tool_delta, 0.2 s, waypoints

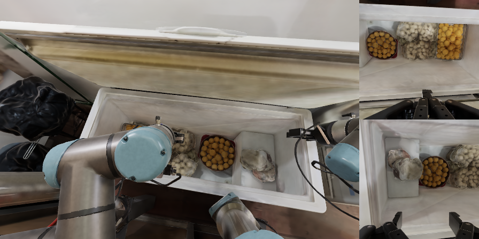R 433 662 180, -12 97 22, -98 -15 14, 77. L -84 511 159, -6 92 39, -99 -11 13, 1. Camera 1456, -6 92 38, 100 7 0

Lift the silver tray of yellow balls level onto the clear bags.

R502512522498502501501 L496498522499503500499
